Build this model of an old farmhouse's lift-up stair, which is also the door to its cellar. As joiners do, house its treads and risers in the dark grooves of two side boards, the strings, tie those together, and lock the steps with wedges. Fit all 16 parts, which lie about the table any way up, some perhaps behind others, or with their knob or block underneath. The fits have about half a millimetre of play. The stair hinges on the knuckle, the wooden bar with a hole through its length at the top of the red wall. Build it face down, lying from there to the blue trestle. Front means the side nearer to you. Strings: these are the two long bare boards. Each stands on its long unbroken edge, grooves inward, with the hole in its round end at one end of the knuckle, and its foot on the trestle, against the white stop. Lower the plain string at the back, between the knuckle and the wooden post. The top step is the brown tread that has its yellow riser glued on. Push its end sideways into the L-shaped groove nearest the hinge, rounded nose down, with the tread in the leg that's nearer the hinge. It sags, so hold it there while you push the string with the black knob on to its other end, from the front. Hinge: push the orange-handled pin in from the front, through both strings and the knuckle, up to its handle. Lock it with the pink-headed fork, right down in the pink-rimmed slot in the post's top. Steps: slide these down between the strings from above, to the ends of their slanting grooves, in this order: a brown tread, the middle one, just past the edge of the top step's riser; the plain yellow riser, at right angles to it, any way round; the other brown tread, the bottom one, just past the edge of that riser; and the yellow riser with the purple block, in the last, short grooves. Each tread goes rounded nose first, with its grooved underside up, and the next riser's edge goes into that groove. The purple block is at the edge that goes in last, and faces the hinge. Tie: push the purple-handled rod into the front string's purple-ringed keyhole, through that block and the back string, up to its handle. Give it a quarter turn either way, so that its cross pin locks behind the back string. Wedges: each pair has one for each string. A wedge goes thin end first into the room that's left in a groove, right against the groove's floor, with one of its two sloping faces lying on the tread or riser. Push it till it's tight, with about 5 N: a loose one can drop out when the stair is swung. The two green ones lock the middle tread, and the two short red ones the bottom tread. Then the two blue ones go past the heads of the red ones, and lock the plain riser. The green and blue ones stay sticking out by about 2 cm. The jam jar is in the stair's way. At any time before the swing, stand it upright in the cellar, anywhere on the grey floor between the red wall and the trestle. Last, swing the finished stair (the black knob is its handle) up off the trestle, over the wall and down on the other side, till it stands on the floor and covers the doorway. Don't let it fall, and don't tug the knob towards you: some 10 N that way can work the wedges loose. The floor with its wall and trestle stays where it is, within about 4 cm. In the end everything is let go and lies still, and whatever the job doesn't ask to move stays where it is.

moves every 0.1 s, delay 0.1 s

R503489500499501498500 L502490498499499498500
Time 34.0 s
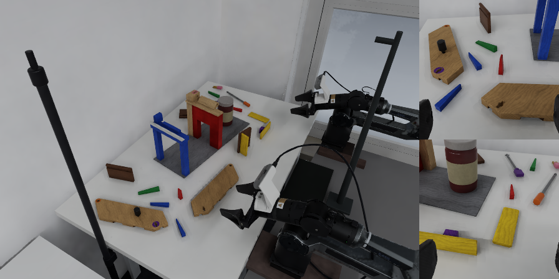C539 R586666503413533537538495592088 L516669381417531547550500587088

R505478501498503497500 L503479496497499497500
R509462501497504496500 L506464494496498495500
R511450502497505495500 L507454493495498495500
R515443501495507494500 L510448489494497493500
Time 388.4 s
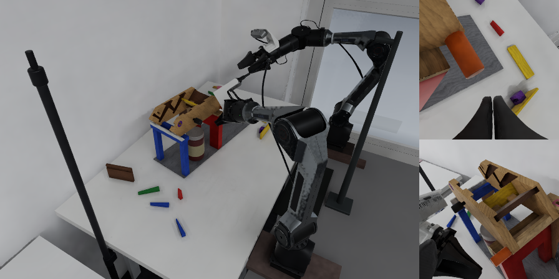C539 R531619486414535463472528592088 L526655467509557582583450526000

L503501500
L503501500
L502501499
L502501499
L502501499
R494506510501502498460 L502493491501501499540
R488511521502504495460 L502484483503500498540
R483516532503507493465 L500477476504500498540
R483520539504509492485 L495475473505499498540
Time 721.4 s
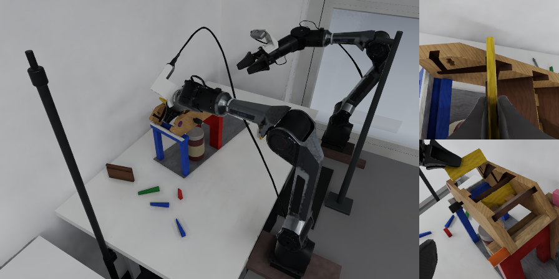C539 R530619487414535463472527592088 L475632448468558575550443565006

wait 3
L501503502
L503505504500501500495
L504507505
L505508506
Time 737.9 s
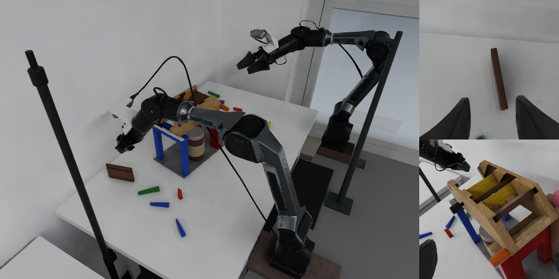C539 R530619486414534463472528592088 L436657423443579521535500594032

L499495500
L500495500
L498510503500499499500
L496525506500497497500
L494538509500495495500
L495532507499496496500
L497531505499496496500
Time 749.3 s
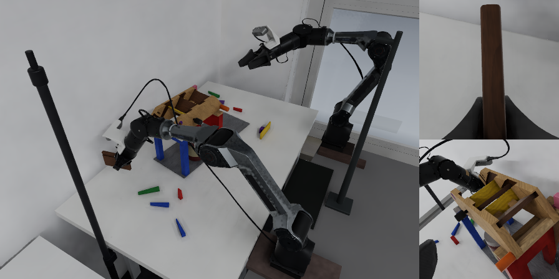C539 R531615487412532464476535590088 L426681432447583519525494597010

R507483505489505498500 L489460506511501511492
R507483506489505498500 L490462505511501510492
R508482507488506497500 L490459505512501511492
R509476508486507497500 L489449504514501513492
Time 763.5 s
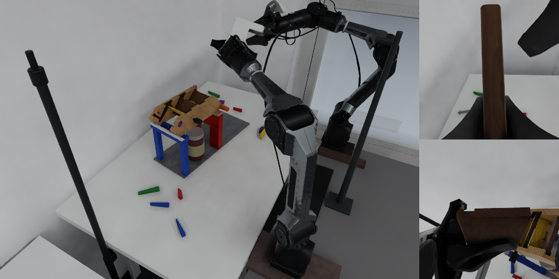C539 R533590490406519472496576565088 L521604484510533594595523481010

L505499503501501497492
L505499503501501497492
L504499502501501497492
L504499502501501497492
L504499502501501497492
L504499502501501497492
L504499502501501497492
L503500502
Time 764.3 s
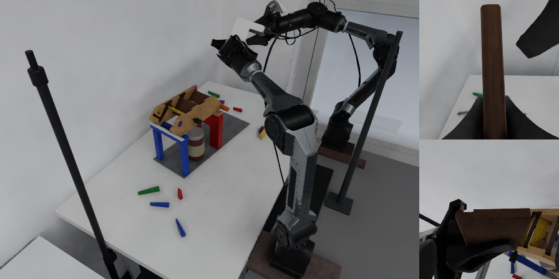C539 R533590490406519472496576565088 L522603485511532594596522481010

L502501502
L501502502
L501502501
L500502501
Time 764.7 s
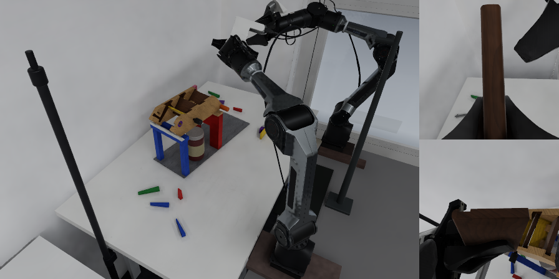C539 R533590490406519472496576565088 L522603485512532594596521480010

L500502501
L500502501
L500502501
L500502501
L500502501
L500502501
R493501497 L499502501
R486502495 L499502501
R488501496 L499502501
R488499496 L499502501
R489497496 L499502501
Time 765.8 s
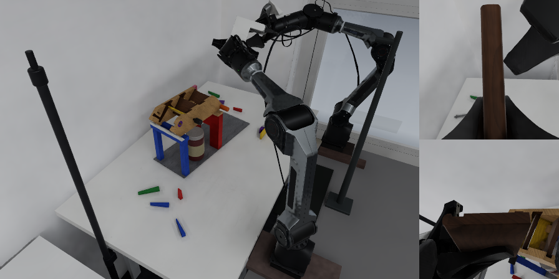C539 R530591489406520472497576565088 L522603485512532594596521480010

R488496495 L499502501
R492496497 L499502501
R494496498
R495496498
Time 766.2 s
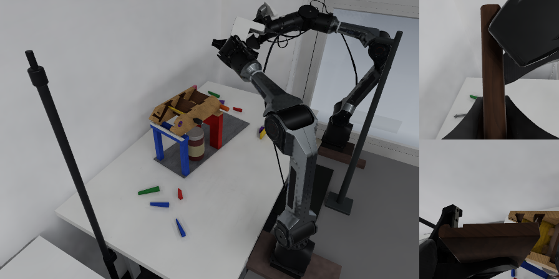C539 R526592488406521472497576565088 L522603485512532594596521480010

R495496497
R495496497
R494495497
R495495498
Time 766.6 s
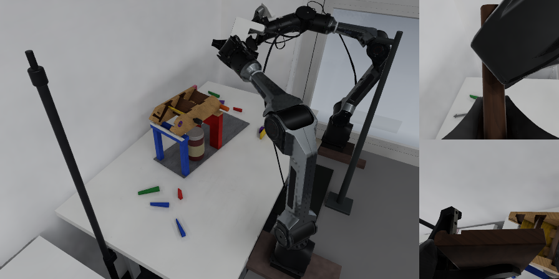C539 R524593487406521472497576565088 L522604485512532594596521480010

R498494499
R500494500
R502493500
R502493499
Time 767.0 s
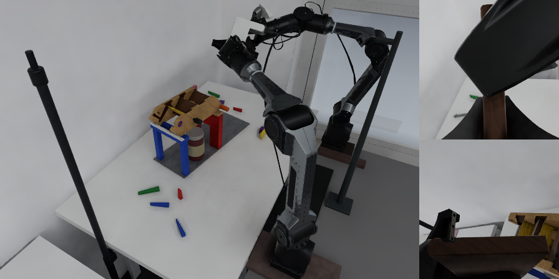C539 R522593487406521472498576565088 L522604485512532594596521480010

R502493499
R502492499
R503492499
R503493500
R503493500
R503493499
R503493499
R502493499
R502493499
R503492500501501503500
R504491500501501503500
R504490500502501503500
R505490500501501504500
R505490499501500503460
R505490499501500503460
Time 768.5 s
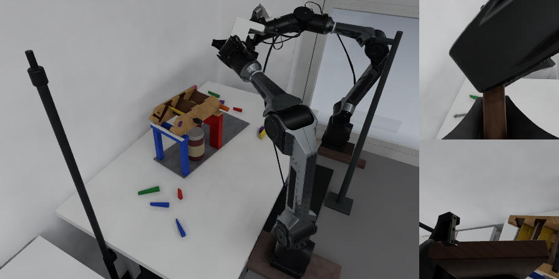C539 R522593487406520473497576565081 L522604485512532594596521480010

R505491498501500503460
R505492499501500502460 L500498499
R505493499501500502460 L500498499
R505492499501500502460 L500498499
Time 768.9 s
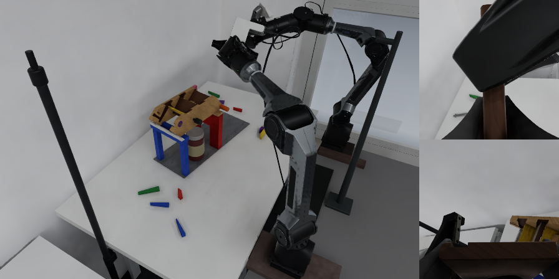C539 R522592487406519472497576565063 L522604485512532594596521480010

R505492499 L500498499
R505492499 L500498499
R505492499 L500498499
R505493499 L500498499
R505493499 L500498499
R505493500 L500498499
R505493500 L500498499
R505493499
R505493499
R505493499
R505493499
R505493500
R504494500
R503495500
R503496500
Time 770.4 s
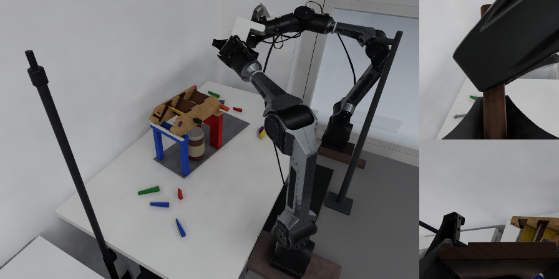C539 R523591487406519472496575566063 L523603485513532594596522480010

R503496500
R503496500
R503496500
R502496500
R502496500
R502497500
R502497500
R502497500
R502497500
R502497500
R502497500
R501497500
R501498500
R501498500
R501498500
R501498500
R501498500
R500498500
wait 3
R500498500 L499501500500500500514
L499501500500500500513
L499501500500500500510
R498502500 L503501501
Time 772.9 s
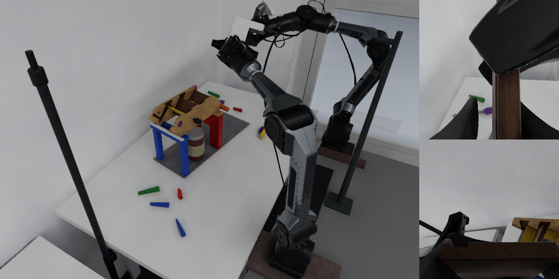C539 R524590487405518473495575566063 L522603485512532594596518481021

R497504500 L503501501501501503500
R497504500 L503501502501501504500
R497504500 L502499497501501504500
R497504500 L502496492501502504500
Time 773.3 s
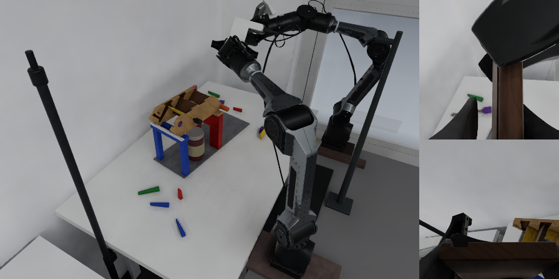C539 R524590487405518473495575566063 L522604485512532594597518481021

R498504500 L502495488501502504500
R497504500 L502494486501502505500
R497504500 L502493485501502505500
R497504500 L502493485502502505500
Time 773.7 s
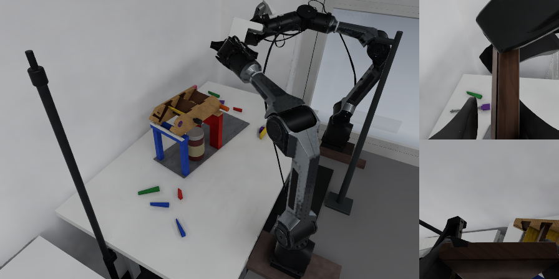C539 R524589486405517473495575566063 L521602480512533594597516481022

R497505500 L502494487501502505500
R497505501 L503496492501502505500
R497506501 L503497494501502505500
R497506501 L503498494501502505500
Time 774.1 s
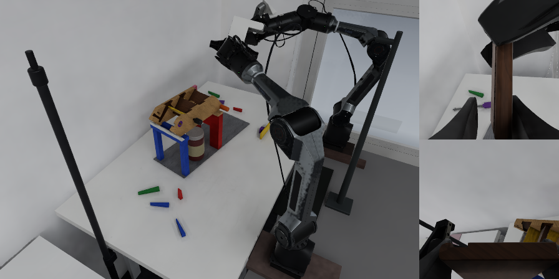C539 R524589486405517473494575566063 L521600477512532594597517482022

R497506501 L503499493501502504500
R497506500 L503499493501502504500
R497506500 L503499493501502504500
R498505500 L503500496501503505500
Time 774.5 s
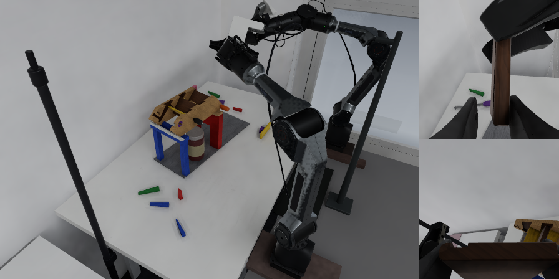C539 R524589486405517473494575566063 L521600474511532594597517482022

R498506500 L504500499500503505500
R497506500 L504501501500503504500
R497506500 L505501502500502504500
R498506500 L505501502501502504500
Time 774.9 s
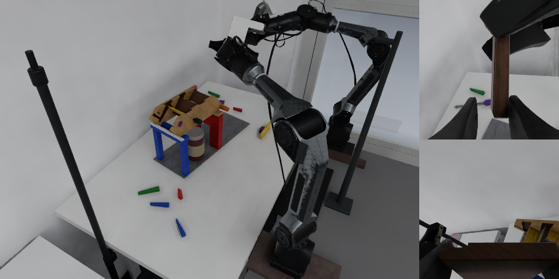C539 R524589486405517473494575566063 L520599473512532594597518482022

R498506500 L505501502501502504500
R498506500 L504501502501502504500
R497506501 L504502503501502504500
R497506500 L504502504500502504500
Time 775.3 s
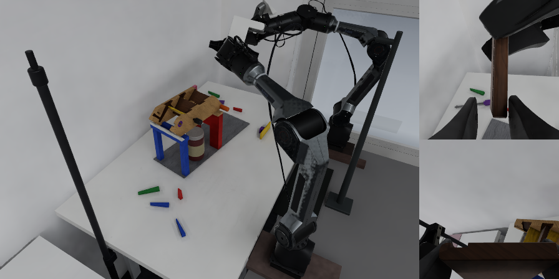C539 R524589486405517473494575566063 L520599473512532594597518482022

R498505500 L504502503500502504500
R498505500 L504502503501502504500
R498505500 L504501503501502504500
R498505500 L504501503501503504500
R498505501 L504502504501503504500
R498505500 L504502504501503504500
R498505500 L505502504501503504500
R498505500 L505502504500502504500
R498505500 L504502504500502504500
R498505500 L504502503500503504500
R498505500 L503502503501502504500
R498505500 L504502503501503505500
R498504500 L504502504500503505500
R498504500 L505502504500503504500
R498503500 L505502504501502504500
R498503500 L505502504501503504500
R499503500 L504502504500502504500
R499502500 L504502503500502504500
R499502500 L504502504501502504500
R499502500 L504502504501502504500
R499502500 L504502504501503504500
R499502500 L504502503501502504500
R499502500 L504502504501502504500
R499502500 L504502504500503504500
R499502500 L504502504501502505500
R499502500 L504502504501502505500
R499502500 L504502504501503505500
L503502503501502504500
L504502504500502504500
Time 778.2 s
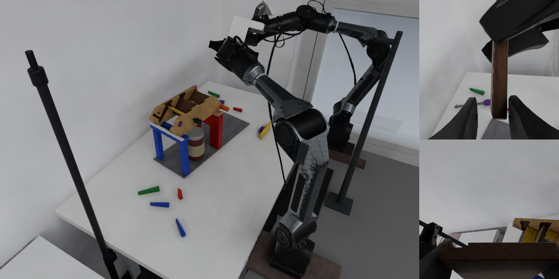C539 R523590487405518473495575566063 L520599472512532594597517482022

L505502504500502504500
L504502504501502504500
L503501503501502504500
L504501503501502504500
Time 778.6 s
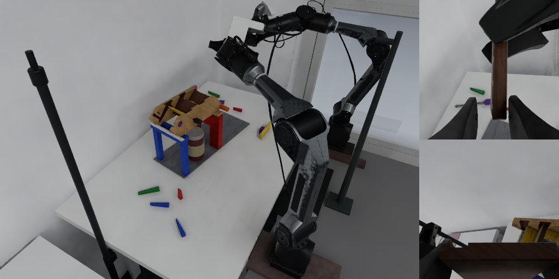C539 R523590487405518473495575566063 L520599472511532594597518482022

R497507505504503500490 L503503503500501499540
R494514510508505499490 L502505503498499495540
R491522518513508498490 L501508502497497489540
R490526522517510498490 L500510501496495485531
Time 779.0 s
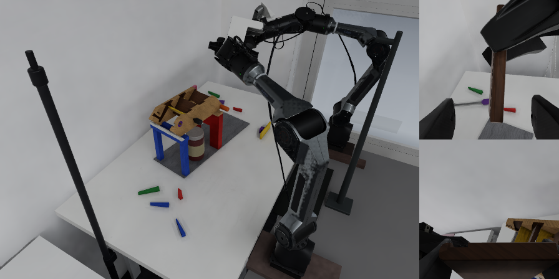C539 R522593488405520476498572569063 L520599472511532594598512484061

R490528525520511498490 L499513500495494483518
R491527526522511498490 L499513500495494482506
R492524525524510499490 L499513500495494482500
R493522525525510500490 L499512500495493483500
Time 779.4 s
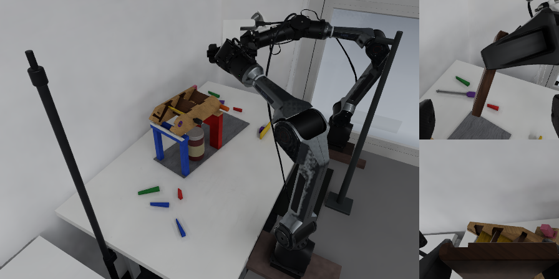C539 R519605495405528491508555583063 L520602471510535593599486494085

R495518523526509500490 L500512499495493483500
R496515522526508501490 L499512499495493483500
R497511521527507502490 L499512499495493483500
R497508520528506502490 L498512499495493483500
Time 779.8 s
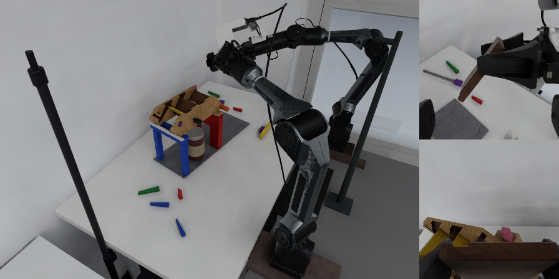C539 R518614500405531504515533593063 L520604470509538592593463505085

R497506517528505502490 L499513499495493483500
R498504515529504503490 L499513498495493483500
R498500512530502504490 L500513498495492483500
R498495510530502506490 L500513498495492483500
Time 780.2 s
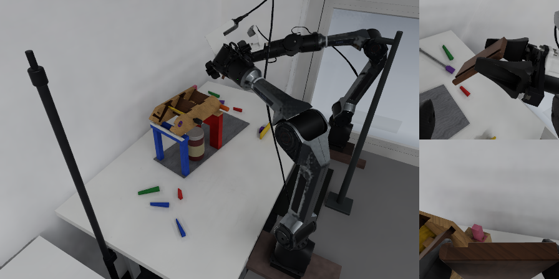C539 R517620503406531513517508598063 L519606469508540591580443518085

R498492507530500507490 L500513499495492483500
R498490504530499508490 L498513499496492483500
R497488500529498509490 L498513499496492484500
R497485497529497509490 L498512498496492484500
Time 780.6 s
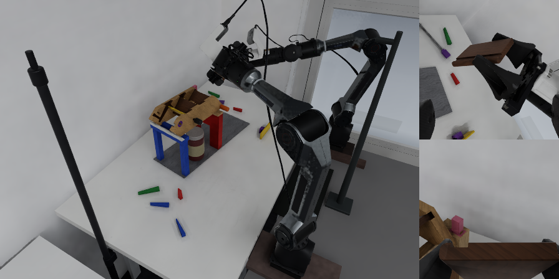C539 R517624504405527519515485598063 L519608468508543590564429528085

R497482493529496511490 L499511499496492484500
R498480491529495511490 L498512499496492484500
R499479486529494512490 L498513499495491484500
R499479483529493513490 L499513498495491484500
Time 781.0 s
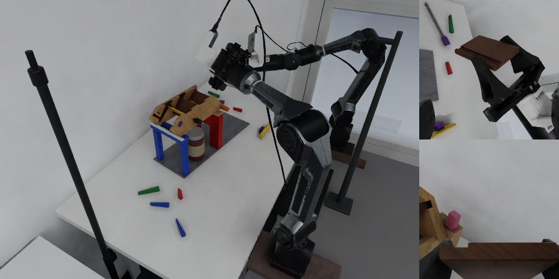C539 R516626502404520519511462592063 L518609468507545589543418538085

R499478479529492514490 L499513498495491484500
R500478476528491514490 L499513498496491484500
R502477471527489515490 L499515502496491485500
R503477468526488515490 L499517505496492486500
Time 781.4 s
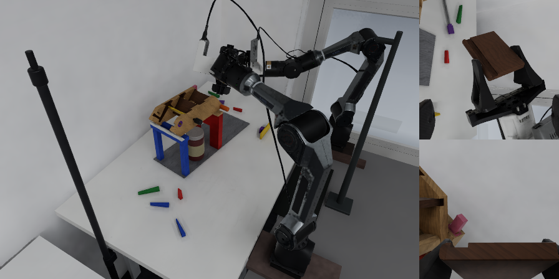C539 R516627497402510515506440580063 L517611467506547588517413546085

R505478465525487516490 L500518513497495492500
R506478463524487516490 L501519519498499498500
R506478471518489514490 L503518518498502502500
R506478473515490514490 L504517516498503503500
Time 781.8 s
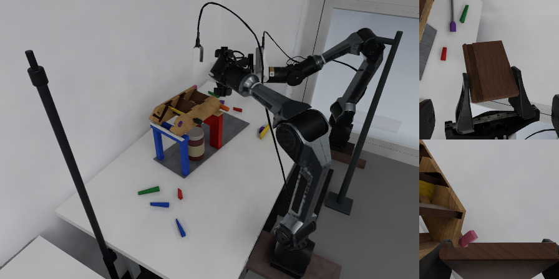C539 R517627488400501503501422563063 L516614470504548588502412548085

R507480474512490513490 L505512514498503504500
R507480474511490513490 L505510513499503504500
R507481476510491512490 L505509512499503505500
R507481479508492512490 L505506509499504505500
